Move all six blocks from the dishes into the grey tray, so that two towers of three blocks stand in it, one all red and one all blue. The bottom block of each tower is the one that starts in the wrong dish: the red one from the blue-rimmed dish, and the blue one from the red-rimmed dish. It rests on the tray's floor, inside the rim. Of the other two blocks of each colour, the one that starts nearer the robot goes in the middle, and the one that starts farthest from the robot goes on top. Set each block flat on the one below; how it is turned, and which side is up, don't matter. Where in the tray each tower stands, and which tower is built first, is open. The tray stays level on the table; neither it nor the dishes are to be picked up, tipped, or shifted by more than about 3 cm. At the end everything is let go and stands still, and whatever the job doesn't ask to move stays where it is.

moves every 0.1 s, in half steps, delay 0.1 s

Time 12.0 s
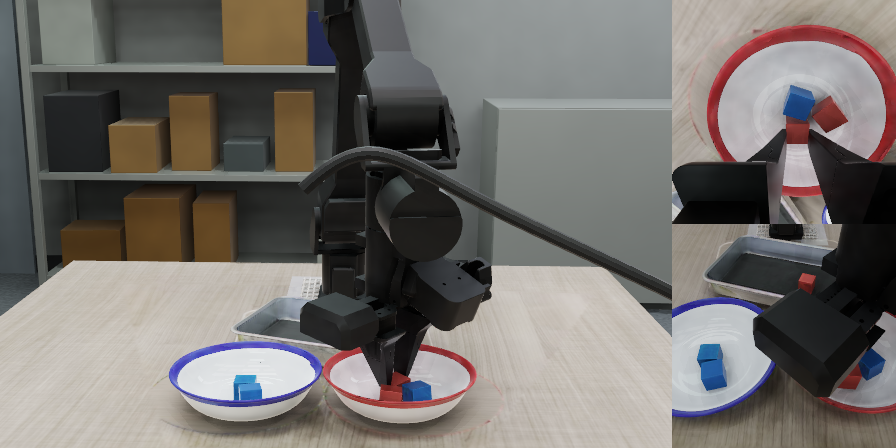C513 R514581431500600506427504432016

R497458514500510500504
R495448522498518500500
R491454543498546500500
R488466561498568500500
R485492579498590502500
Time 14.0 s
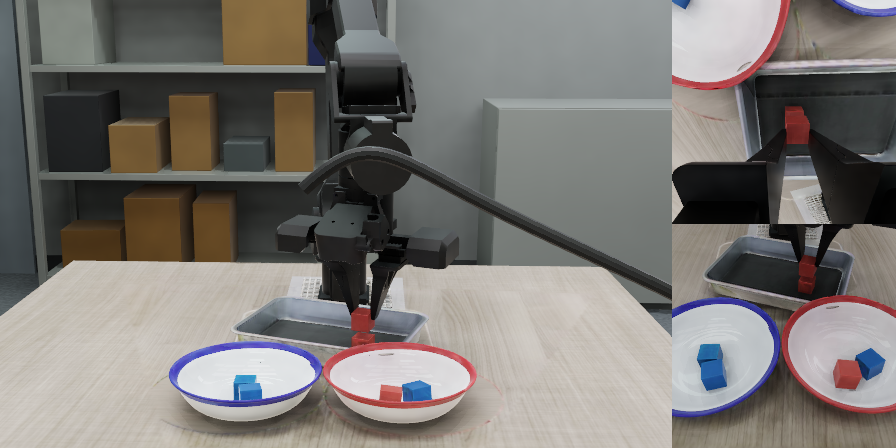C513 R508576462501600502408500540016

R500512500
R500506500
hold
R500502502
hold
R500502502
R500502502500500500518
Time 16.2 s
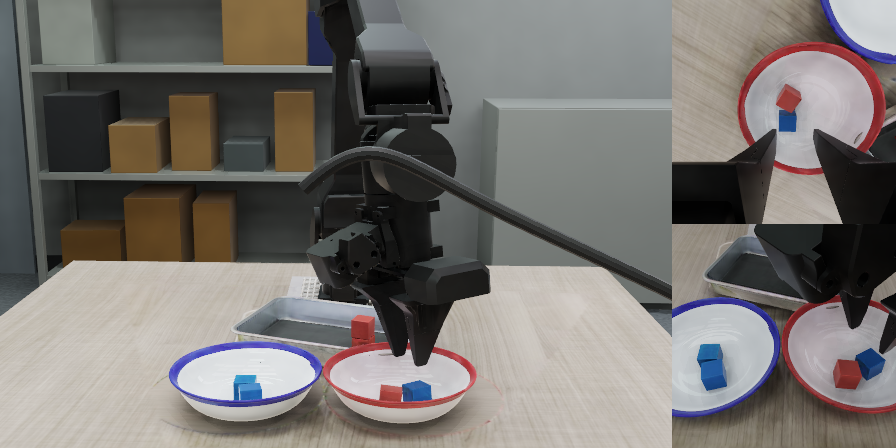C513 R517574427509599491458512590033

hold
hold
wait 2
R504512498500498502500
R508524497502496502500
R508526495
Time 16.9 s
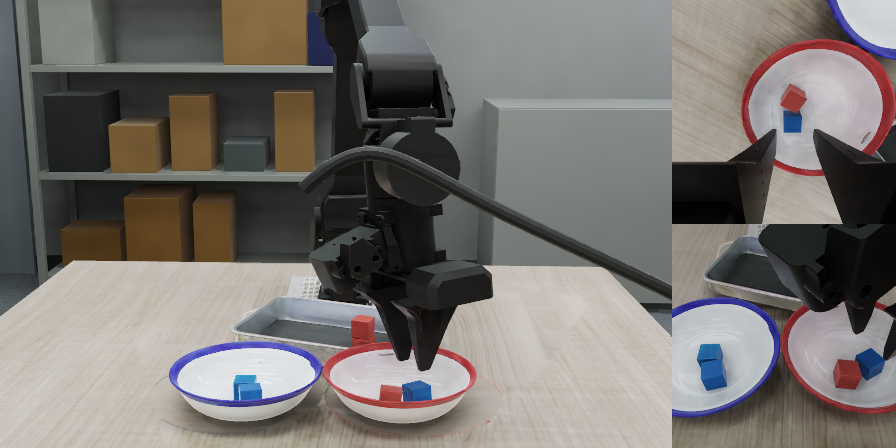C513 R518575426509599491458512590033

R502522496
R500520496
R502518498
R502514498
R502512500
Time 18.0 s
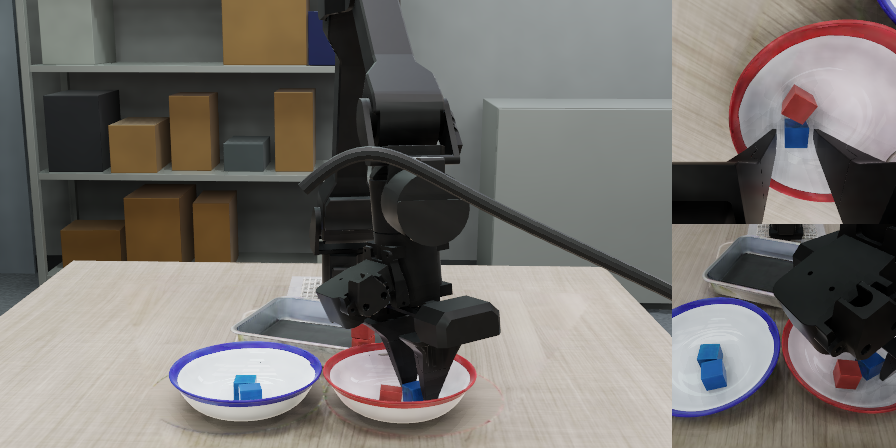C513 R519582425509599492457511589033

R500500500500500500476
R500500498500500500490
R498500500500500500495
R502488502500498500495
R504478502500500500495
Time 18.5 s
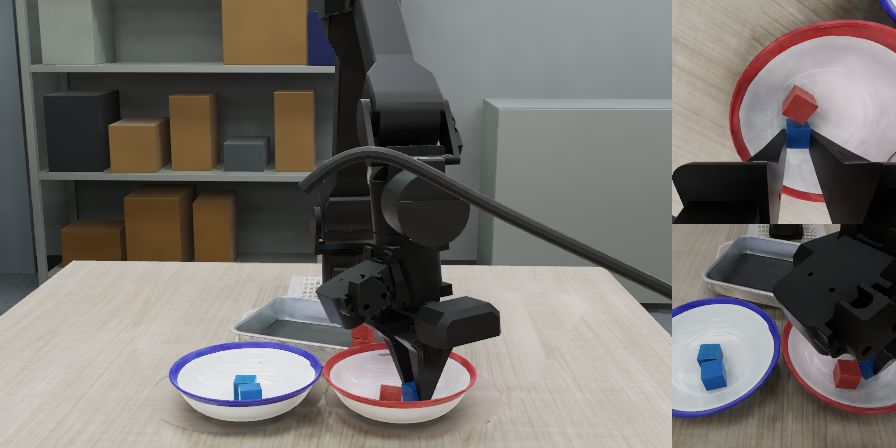C513 R519582425509599492457511589016

R506464502500500500504
R506456502
R489462515500492502500
R472470526500486502500
R443486554504474506500
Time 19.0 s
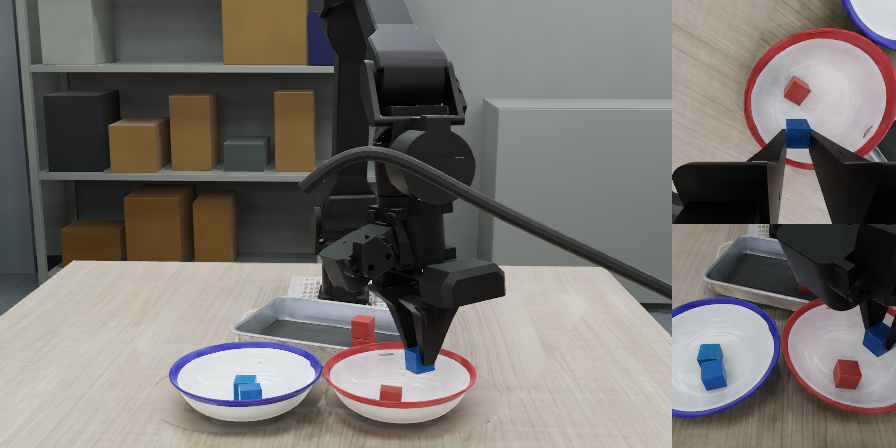C513 R520574426509599492456511589016

R427496573505462508500
R418504598507452508500
R415504610507448510500
R424514615507448510500
R434524617505448510500
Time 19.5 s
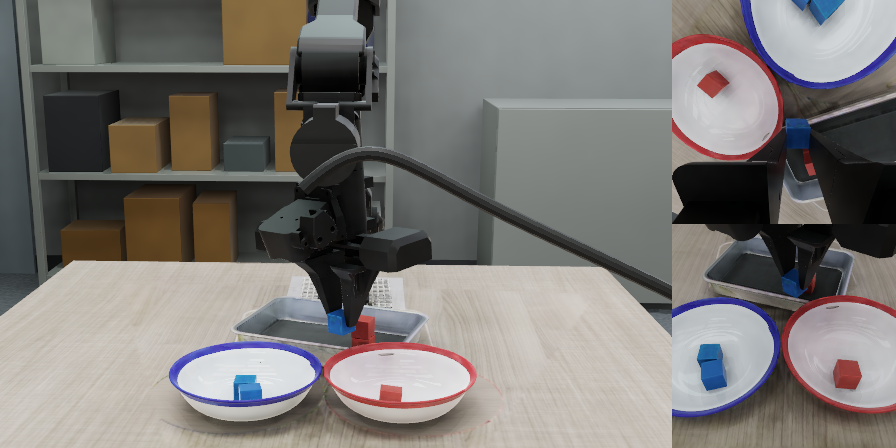C513 R500572448506600499425505566016

R451532602505456508500
R462532587502466506500
R480526553502480504500
R490520525500490502500
R496510506
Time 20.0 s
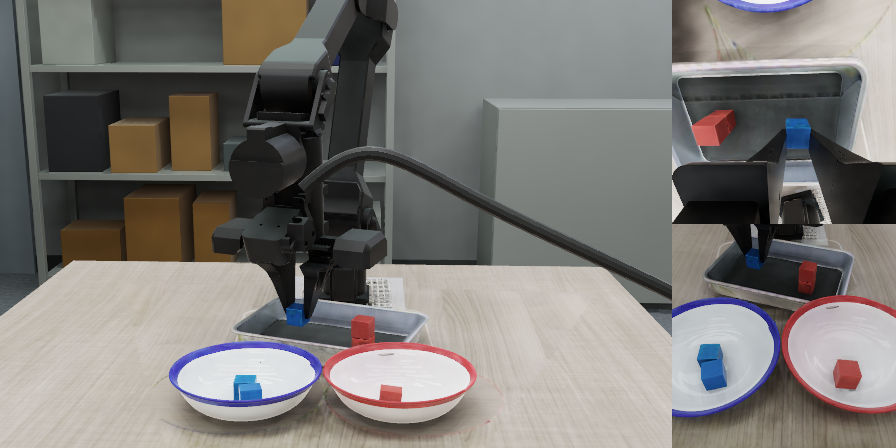C513 R490578469501600502409501540016

R498504502
hold
hold
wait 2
R500508500
R500514500
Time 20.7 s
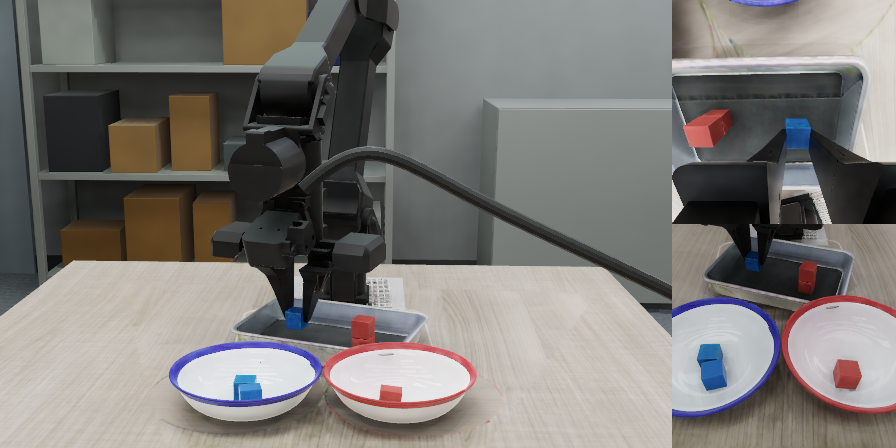C513 R490579469501600501408500539016

R500518502
R502518502
R500516500
R500512500
R500506500
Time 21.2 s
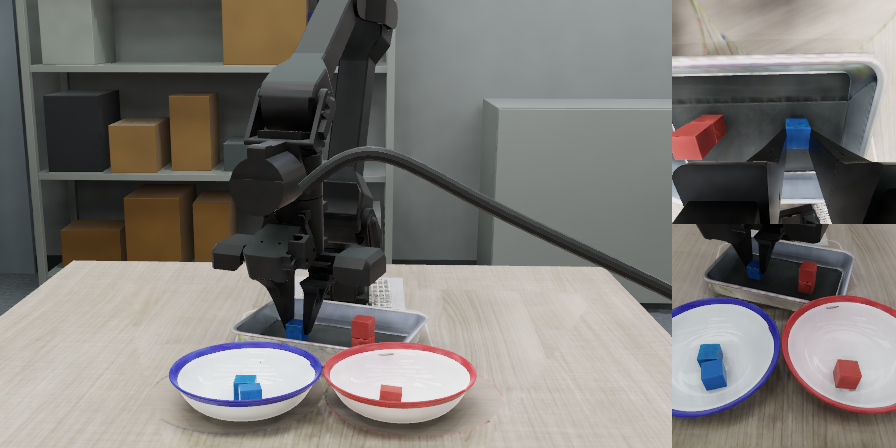C513 R490583469501600501408501539016

hold
hold
hold
R500502502502502500518
R500502502502502500518
R500486500500500500512
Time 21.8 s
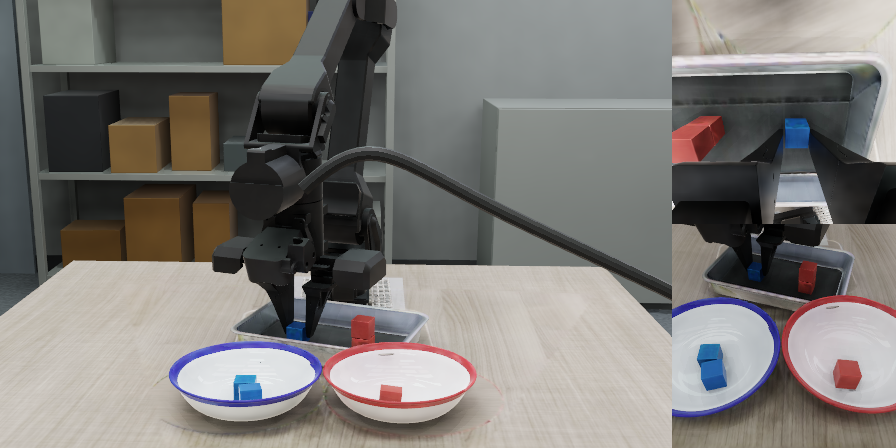C513 R490583470501600502408500540029

R500470500
R497450492
R497440490500498500500
R487446457500488500500
R479460427500478502500
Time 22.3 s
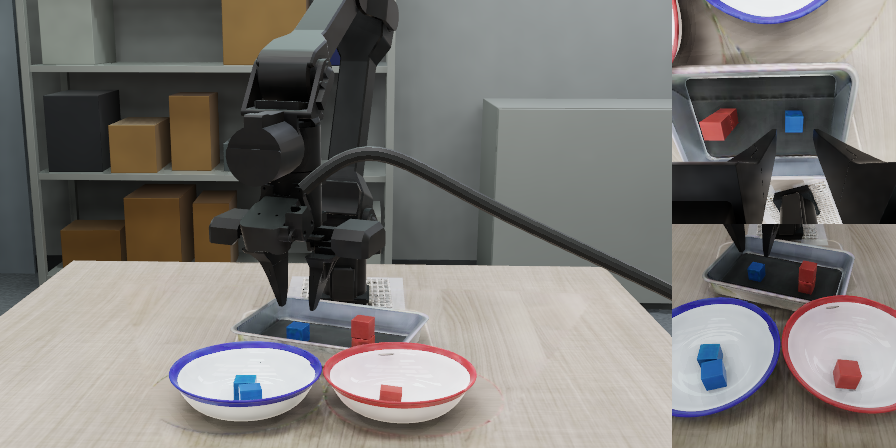C513 R490574467501600502408500539033

R471482396498468502500
R468500382498464502500
R466510380500464502500
R468510384500466502500
R476508413500476502500
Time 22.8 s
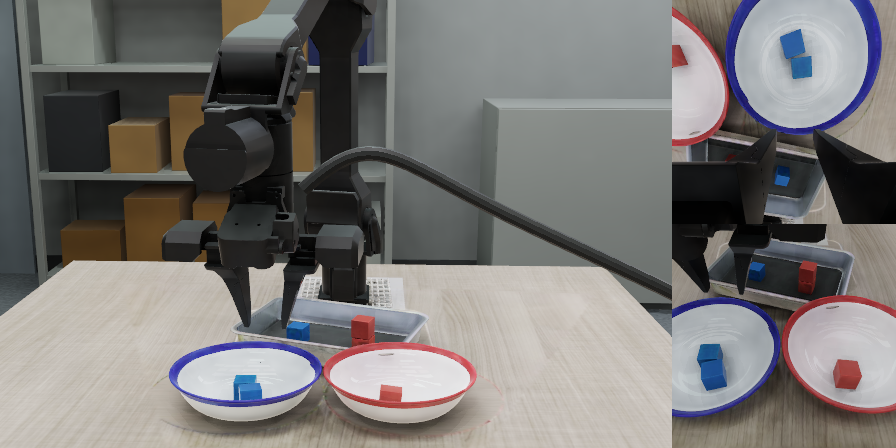C513 R482572441500600502401500511033

R484506441498482502500
R492504472500492500500
R497502490
hold
hold
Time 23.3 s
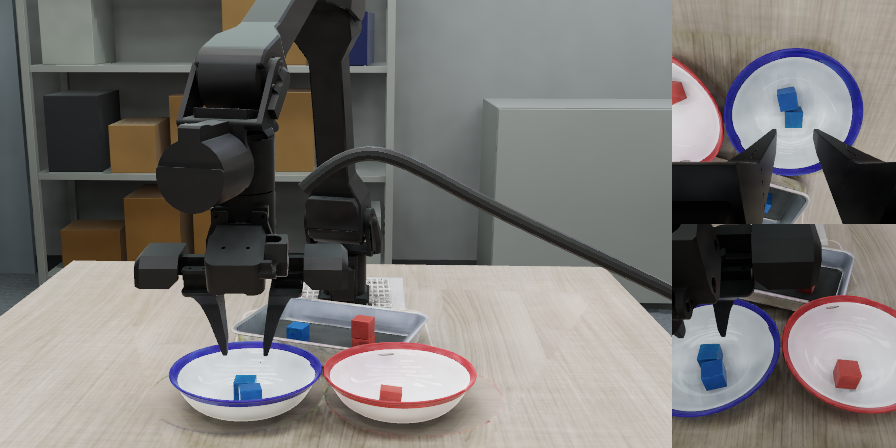C513 R479574431499600501400499500033

hold
R500516500
R498528500500502498500
R498532500
R498526500
R500520500
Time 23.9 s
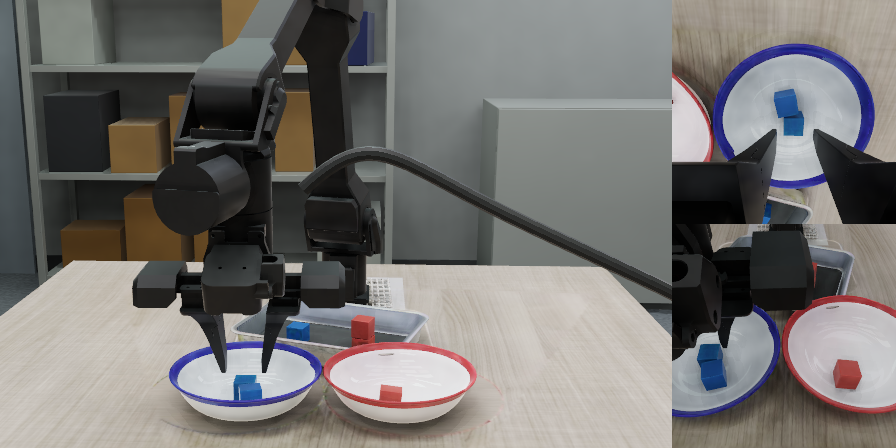C513 R479578431500600501400500501033

R500518500
R500516500
R500512500
R502508500
hold
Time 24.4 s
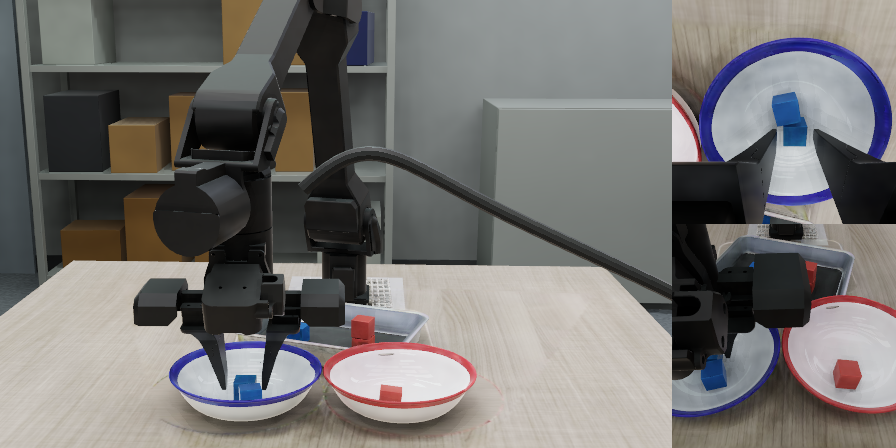C513 R479582431500600501400500501033

hold
hold
R500500500500500498476
R500500500500500500476
R500500500498500500490
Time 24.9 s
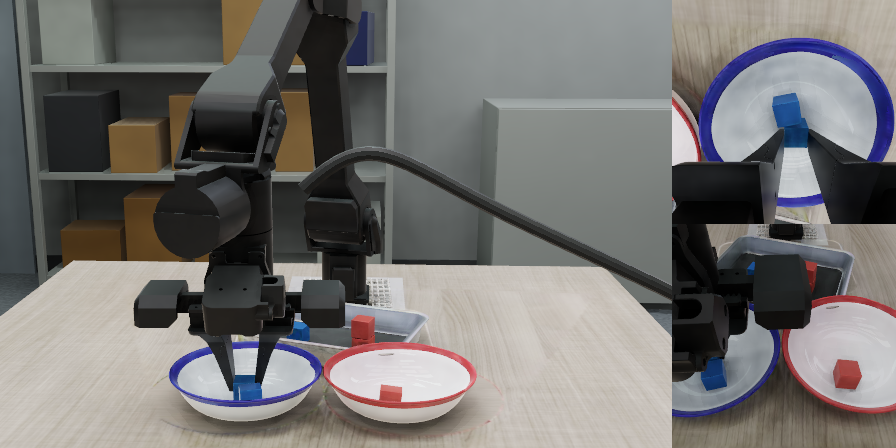C513 R479582431501600501400501501018

R498500500500500500495
R500488504500500500495
R498476504500500500495
R501460516500504500504
R504450526500506500500
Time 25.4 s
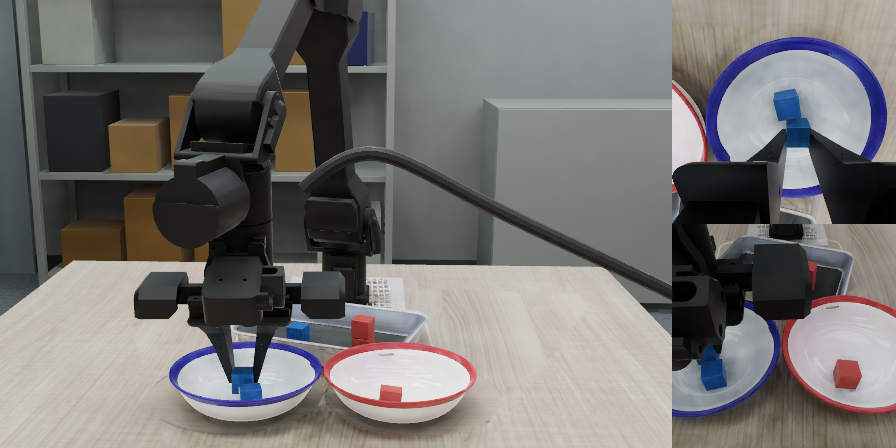C513 R479579432501600501400501502015

R514458555500516500500
R523468577500524500500
R531492602500532498500
R536506612500534498500
R536518614502532498500
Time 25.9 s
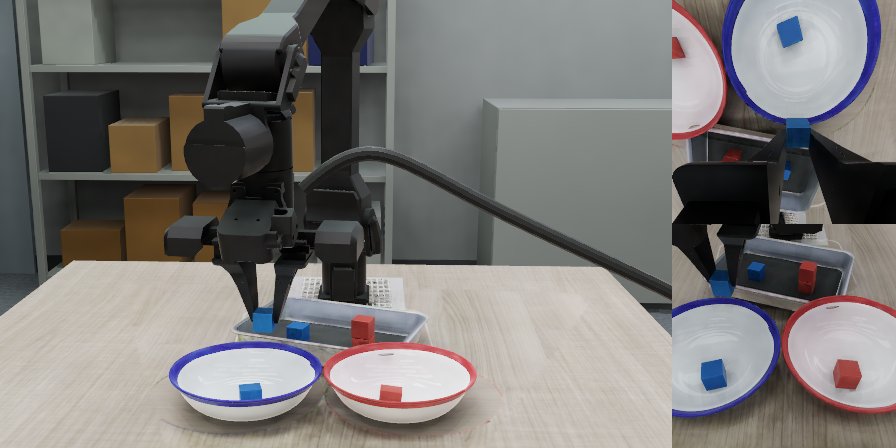C513 R484572449501600502402500520015

R533518604502532500500
R523514577502524500500
R516510553500516500500
R508506526498508500500
R503502510
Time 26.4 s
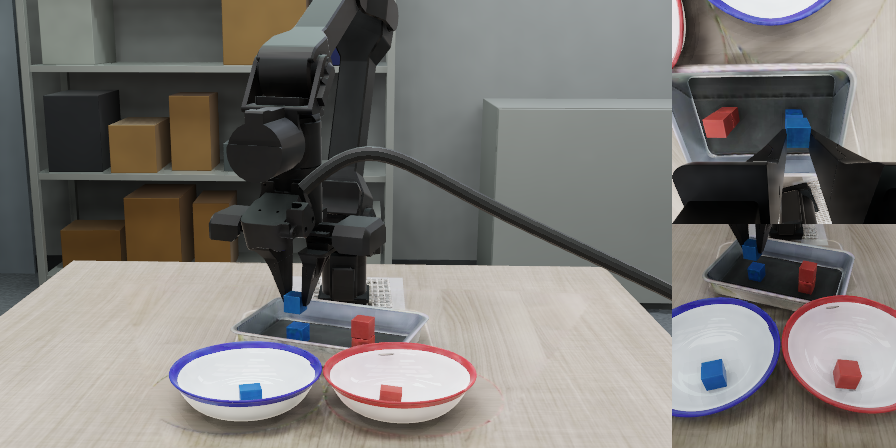C513 R490574469501600502408500539015

hold
hold
hold
R500508500
R500514498
R500518498
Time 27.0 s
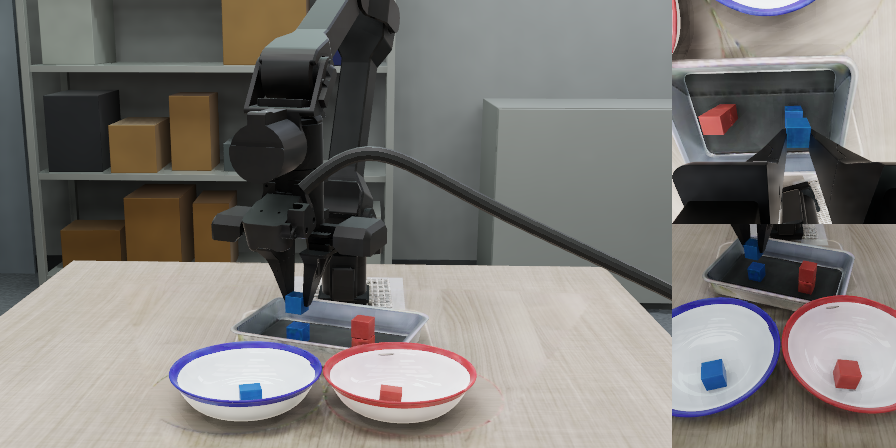C513 R490575470501600502408500540015

R500518498
R500516500
R500512500
R500508502
hold
